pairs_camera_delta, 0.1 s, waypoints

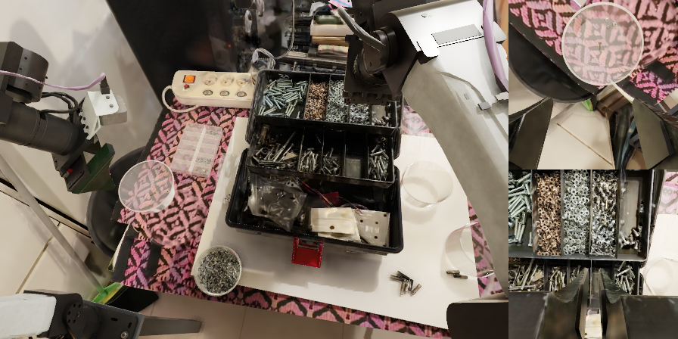R 182 -125 519, 19 -18 97, 98 11 -17, 11. L -286 -8 575, 47 22 85, 49 74 -46, 86. Camera 646, -11 -46 -88

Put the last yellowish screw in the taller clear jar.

R: position x=-26 y=+40 z=+6 rotation rx=-3.8 ry=-1.4 rz=-4.9 grip=+5 | L: position x=+0 y=-1 z=+1 rotation rx=+0.2 ry=+0.0 rz=-0.3 grip=+1
